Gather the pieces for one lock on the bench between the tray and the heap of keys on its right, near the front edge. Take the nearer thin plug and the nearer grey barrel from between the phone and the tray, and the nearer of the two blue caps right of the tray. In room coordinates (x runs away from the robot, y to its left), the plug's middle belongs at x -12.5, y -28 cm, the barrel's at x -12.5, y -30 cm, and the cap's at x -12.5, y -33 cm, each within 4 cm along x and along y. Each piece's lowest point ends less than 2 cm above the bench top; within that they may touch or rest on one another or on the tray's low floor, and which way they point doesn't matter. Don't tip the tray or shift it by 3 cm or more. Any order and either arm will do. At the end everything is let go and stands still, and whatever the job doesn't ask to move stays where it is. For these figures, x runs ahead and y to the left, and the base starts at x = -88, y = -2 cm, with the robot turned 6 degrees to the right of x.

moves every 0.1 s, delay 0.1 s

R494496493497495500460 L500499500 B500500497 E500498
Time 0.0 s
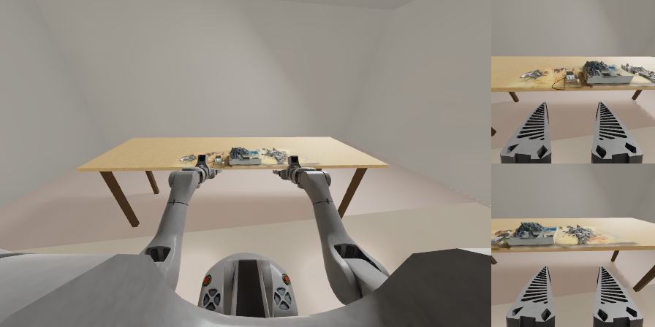C529 R561621443498547588600500502119e555594288 L446618440499546589600499502119e439595283 E500527

R488494487494491500460
R485489483493488499460
R482487481492486499467
R482486479491485497476
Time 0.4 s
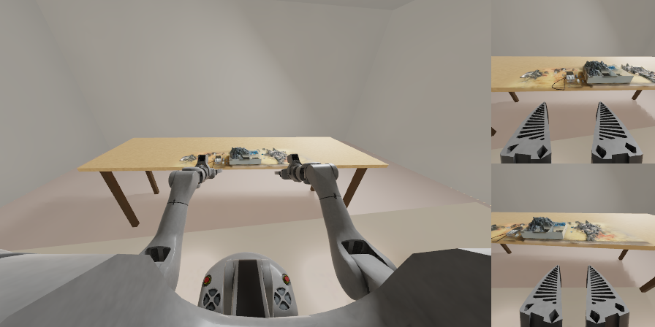C529 R554619435484556581598501518047e563593291 L446618440499546589600499502119e439595283 E500527

R482485478490484496495
R482485476490482496500
R483484475490482495500
R489487471488481491500e584441529
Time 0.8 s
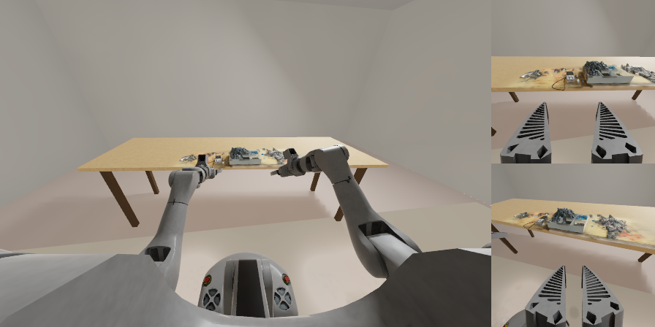C529 R543615427469565569592502539040e577586298 L446618440499546589600499502119e439595284 E500527

R488486465486478490500e573429533
R492483465486477488500e558423535
R500476477490480488500e534428532
R490473484494480490500
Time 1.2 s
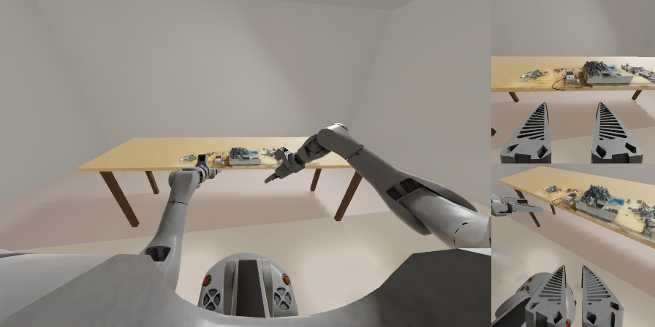C529 R533616408460583539572502569040e598563311 L446618440499546589600499502119e439595284 E500527

R481478483494479490500
R477482481495479489500
R473483481496479489500
R471489479496479489500e482455522
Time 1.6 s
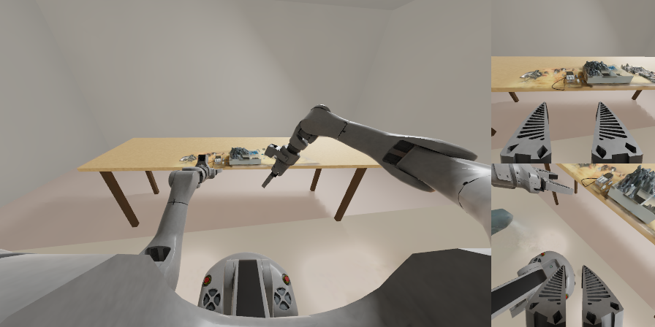C529 R526614397465592519551502586040e598546320 L446618440499546589600499502119e439595284 E500527

R470491479497479489500e478458520
R470491481499479490500
R471496480499480489500
R473501478499481489500
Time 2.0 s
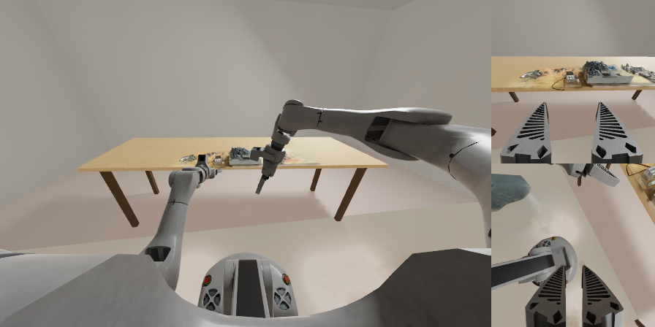C529 R515615384480598503521501598040e587532327 L446618440499546589600499502119e439595284 E500527

R473502479500481490500
R476504480500483490500
R478504481501484491500e469479507
R481504484501486492500e473480504
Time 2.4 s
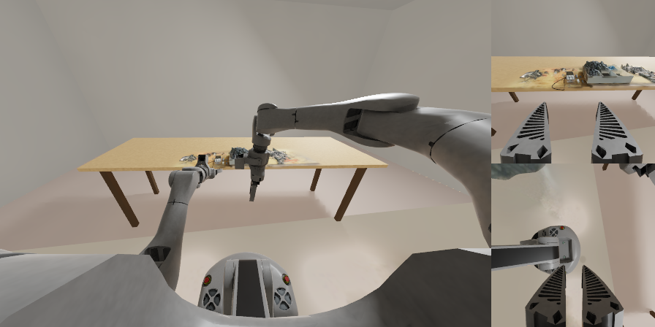C529 R507619374494600499497501600040e575525331 L446618440499546589600499502119e439595284 E500527

R482500488502488493500
R489500492501493496500
R496499498501497499500
hold
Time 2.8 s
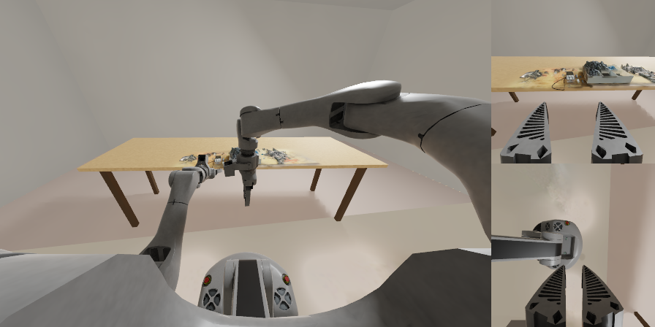C529 R502619371500600500487500599040e569521331 L446618440499546589600499502119e439595284 E500527

hold
R500499502
R500499502
hold
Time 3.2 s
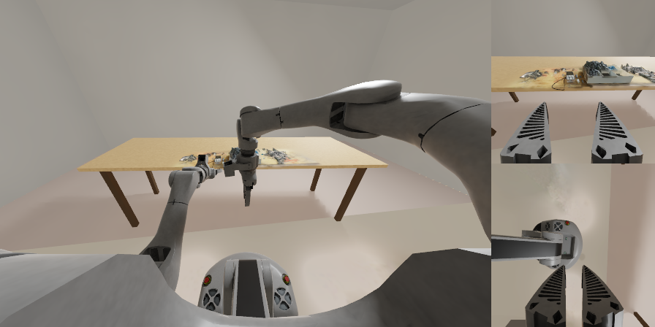C529 R502619371500600500487500599040e569521331 L446618440499546589600499502119e439595284 E500527

hold
B505501500
B510503500
B514504500
B518506500
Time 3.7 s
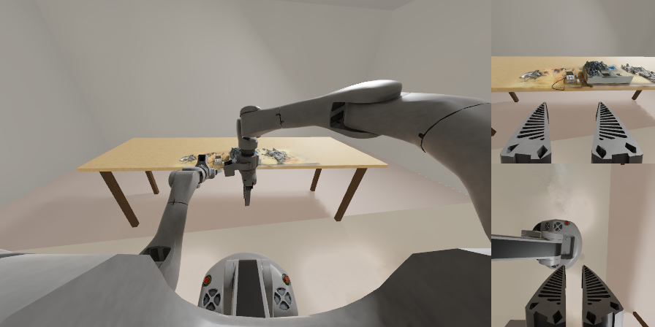C529 R502619372500600500486499599040e569521332 L446618440499546589600499502119e439595285 E500527

B520507500
B521509500
B521510500
B521511500
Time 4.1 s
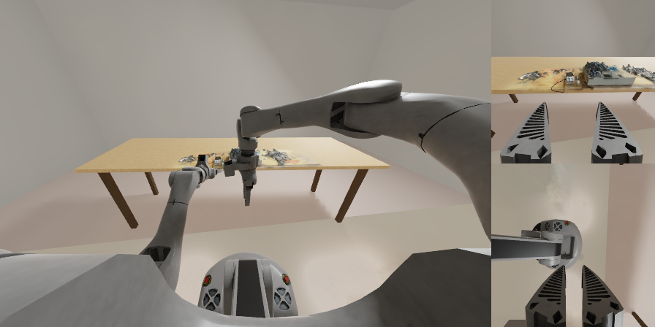C529 R502618371500600501487499599040e569520330 L447617439500546589600499501119e438593283 E500527

B521511500
B521512500
B521512500
B521512500
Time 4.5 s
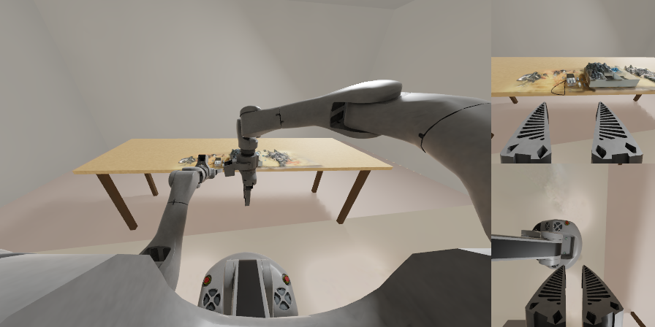C529 R502620371500600501488499599040e567522330 L447619440500546589600499500119e436596284 E500527

B521512500
B520512500
B520512500
B520512500
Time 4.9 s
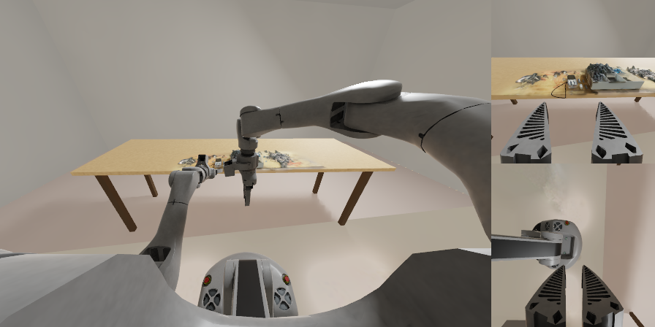C529 R503618369500600501488499599040e569520328 L448617438500546589600499501119e438593282 E500527

B521512500
B521512500
B521512499
B521512499
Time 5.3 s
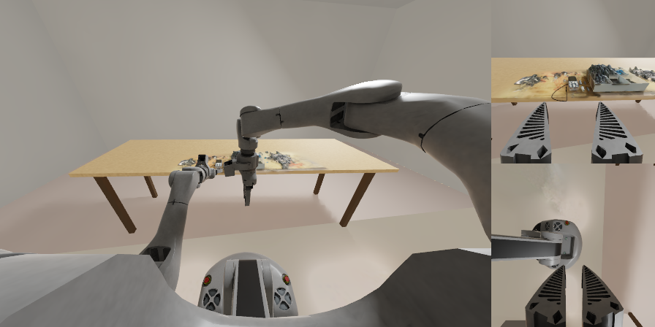C529 R503619375500600501488499599040e569522334 L448619445501546589600499500119e438595289 E500527

B521512500
B521512500
B521512500
B521512500
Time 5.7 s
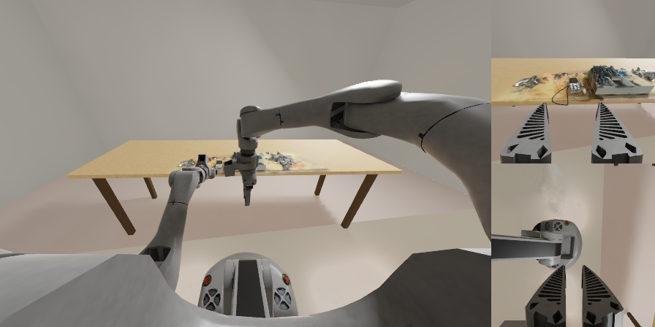C529 R502617374500600501487499599040e568519334 L446616443500546589600499501119e437593287 E500527

B521512500
B521512500
B521512500
B520512500
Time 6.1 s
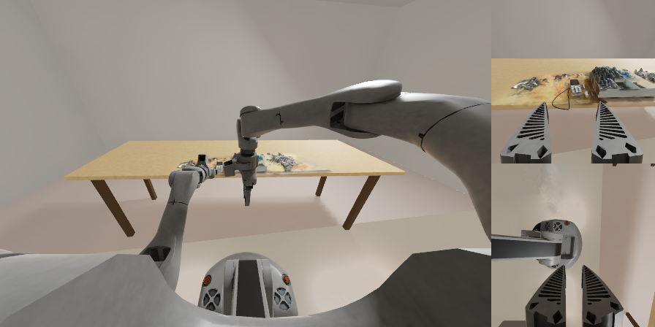C529 R503618376500600501488499599040e569520335 L448617445500546589600499500119e438594289 E500527

B520512500
B520512500
B521512500
B521512500
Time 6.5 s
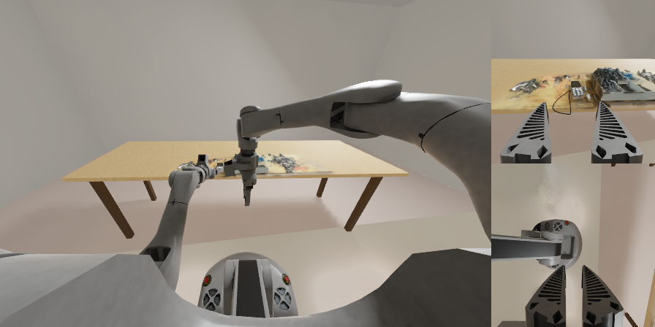C529 R502616377500600501486499599040e568519337 L446616445499546589600499502119e438592289 E500527

B521512500
B521512500
B521512500
B521512500
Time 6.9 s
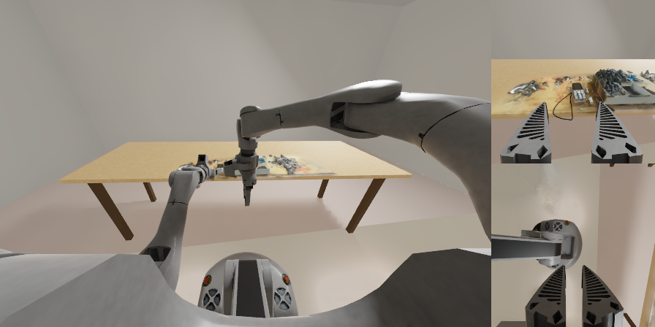C529 R500616373500600501488499599040e566518332 L445615442500546589600499500119e435592286 E500527

B521512500
B521512500
B521512499
B521512500
